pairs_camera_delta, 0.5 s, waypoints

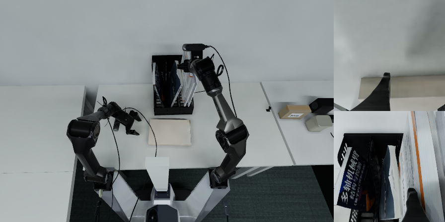R 112 -216 810, -7 -29 95, 100 -5 6, 34. L -171 95 1022, 48 50 72, 8 -84 53, 83. Camera 976, 1 -51 -86

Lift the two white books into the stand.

R: position x=+8 y=-17 z=+73 rotation rx=-4.9 ry=+2.1 rz=+0.9 grip=-34 | L: position x=+0 y=+0 z=+0 rotation rx=-0.1 ry=+0.0 rz=-0.1 grip=-1
